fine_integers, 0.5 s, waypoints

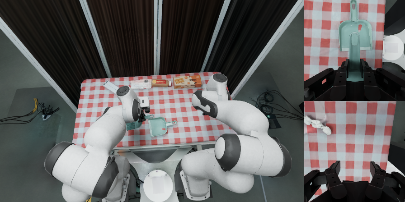R 359 -331 194, 0 2 -100, -100 -4 0, 60. L 322 58 188, 2 -26 -97, -100 -6 0, 21. Camera -177 15 1236, 51 -1 -86, -4 -100 -1
35907,-33079,19423,-22580,21704,205,5987,32237,5782,18847,21525,-20167,2801,2095

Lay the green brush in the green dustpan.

35745,-33322,19604,-22557,21858,32,5995,32221,5789,18856,21526,-20138,2791,29
